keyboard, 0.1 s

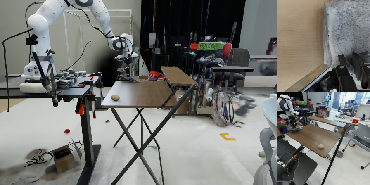R -89 302 1517, 1 100 4, 5 -4 100, 16. Camera 357, 0 28 96, 100 0 0

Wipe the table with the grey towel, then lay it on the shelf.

> d6 r22 w2 i1 l1 x16
